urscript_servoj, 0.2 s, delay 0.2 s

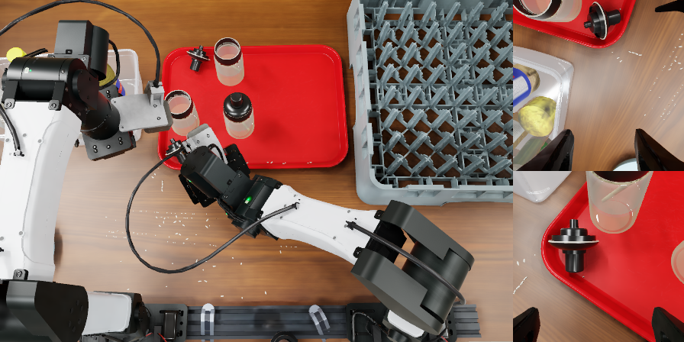R joints 56 105 61 -3 16 17, 294 117 91, 58 40 -71, 55 -84 -3, 72. L joints -1 90 90 -81 -1 71, 300 241 223, 16 0 -99, -94 -29 -15, 41. Camera 18 5 889, 31 1 -95, -1 -100 -2
servoj([0.9795, 1.8242, 1.0690, -0.0540, 0.2806, 0.3025]) # right
rq_move(61) # right
servoj([-0.0153, 1.5671, 1.5740, -1.4173, -0.0220, 1.2360]) # left
rq_move(143) # left

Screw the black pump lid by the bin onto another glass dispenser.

servoj([0.9552, 2.0230, 1.2841, -0.1058, 0.1950, 0.2980]) # right
rq_move(62) # right
servoj([0.2105, 1.0547, 1.0697, -1.2662, -0.0143, 0.7955]) # left
rq_move(142) # left
